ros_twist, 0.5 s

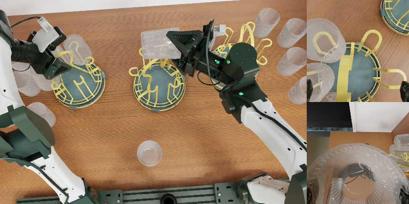R 373 -24 335, 57 82 0, 1 0 -100, 78. L 423 305 219, 28 -49 -83, -82 -57 6, 93. Camera 15 32 903, 34 0 -94, -6 -100 -2

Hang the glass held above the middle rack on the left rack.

right_twist: {linear: {x: 0.000, y: 0.000, z: 0.000}, angular: {x: 0.00, y: 0.00, z: 0.00}}
right_gripper: {position: 0.037}
left_twist: {linear: {x: -0.042, y: -0.081, z: 0.072}, angular: {x: -0.53, y: 0.30, z: 0.29}}
left_gripper: {position: 0.093}
